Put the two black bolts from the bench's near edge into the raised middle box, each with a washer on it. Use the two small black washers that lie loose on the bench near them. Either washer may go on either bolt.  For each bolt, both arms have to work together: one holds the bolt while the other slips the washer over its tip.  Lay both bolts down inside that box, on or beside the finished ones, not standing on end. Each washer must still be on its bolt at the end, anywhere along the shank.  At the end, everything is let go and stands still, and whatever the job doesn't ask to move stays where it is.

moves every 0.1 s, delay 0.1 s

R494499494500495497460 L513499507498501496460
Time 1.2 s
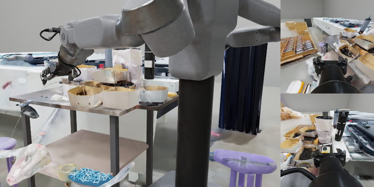C511 R541540603424556533540501591088e660487514 L418541493454558567581496559088e509492373

R489498489501489495460 L525498515496502493460
R487496488502488495460 L532493523495504492460e471487498
R490498490501490495460e510484535 L533493523495504491460e455468494
R490498490500491496470e509481536 L531495520495504492470
R492499491501491496482 L532496520494504492482
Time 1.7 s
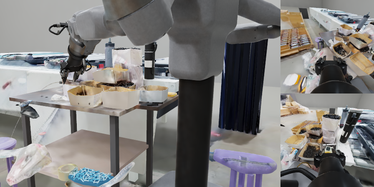C511 R536539598424562521525497597029e663484526 L431540500465569564581489557029e497486373

R492499491501491495495 L533496521494504492494e449467507
R491498490501491495500 L532495520495505493500e449463510
R490497491501491496500e502481536 L532497518495503493500
R490497491501491496500e501477539 L532499517494502493500
R492499491501491496500 L532498517494502493500e470511523
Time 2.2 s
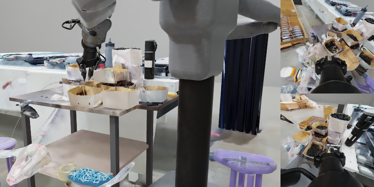C511 R531538594427567510509495599018e665477543 L447539508478579557581482556017e475474378

R492499491500491496500 L532497519495502494500e477529526
R491499490500491495500e494482537 L533497522496502494500
R491498493501492496500e493478538 L534497522497502493500
R492499491501491496500 L533498521496500493500
R492499491501491496500 L533500519495499494500
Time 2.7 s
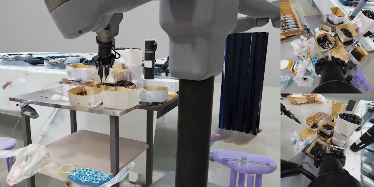C511 R526538589431572499493494600018e662468561 L462540516489587548579478558017e463486392

R492499492501492495500 L535500520496500494500e478520541
R491499492501492496500e486481535 L534502518496500495500e477511541
R490498492501491496500e484478536 L532504515495499496500
R493500493501491495500 L534504516495499495500
R492499493501491496500 L534505516495498495500e471490546
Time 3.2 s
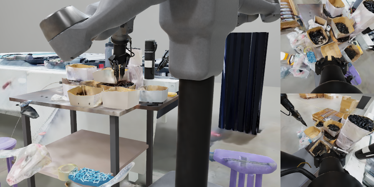C511 R521537584438577490477494597018e656461577 L479541524497592540574475563017e453498414

R491499492500491496500 L532506514494497496500
R491498492500492496500 L530506512494498497500
R491498493501492496500 L530507512494498497500
R491498492501491496500e476485527 L531509512494497498500
R491498493501491496500e475486526 L531510511494497498500e484477558
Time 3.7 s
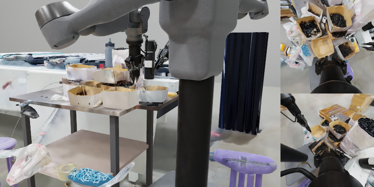C511 R517536579446582481461495592018e646457590 L496544530502595531567476570017e441491439

R491499492501491495500 L531510511494496498500e490478558
R491499492501492495500 L529510511493496499500
R491498493501492496500 L528509510494497499500
R495499497500495498500 L517506507496498499500e500486533
R495499499500496499500 L513505505497498499500e499484527
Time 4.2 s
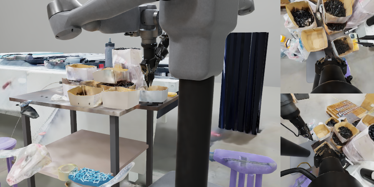C511 R512535575455586475448498585018e634451601 L511549535505598521561481577017e439485465

R496500498500496498500 L512505506497497500500
R495499497501496498500 L515505505497498500500
R496499498501497498500 L512504504498499499500e502487522
R497499498 L509504503498499499500e500482518
R497499499500498499500 L503502503
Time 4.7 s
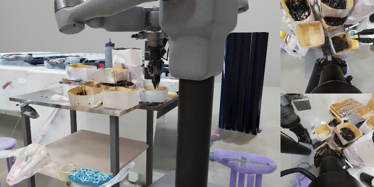C511 R511535573460587472442499582018e628449605 L518551537506598516558483580017e440480476

R498500499 L505502503499499500500
R497499500 L506502502
R498499500500499500500 L506502502498499500500e502492512
R498500499501498499500 L507503501e502492513
R498500500e493492504 L503501503
